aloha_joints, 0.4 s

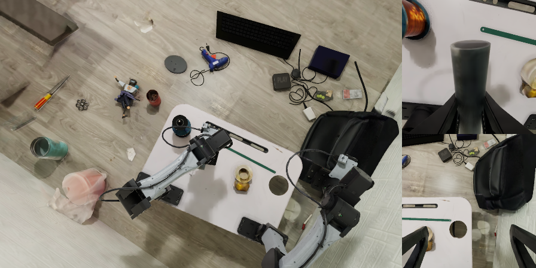R joints -13 78 99 -83 -6 -10, 283 -275 566, 47 0 -88, -2 -100 -1, 97. L joints -31 78 64 -73 0 -40, 195 112 393, 5 -2 -100, 15 -99 3, 27. Camera 112 92 1595, 12 5 -99, 40 -92 0
[-0.545, 1.355, 1.116, -1.279, -0.001, -0.697, 0.28, -0.220, 1.366, 1.733, -1.453, -0.104, -0.177, 0.99]

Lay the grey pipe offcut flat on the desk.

[-0.580, 1.474, 0.920, -1.033, 0.000, -0.580, 0.00, -0.220, 1.366, 1.733, -1.453, -0.104, -0.177, 1.00]
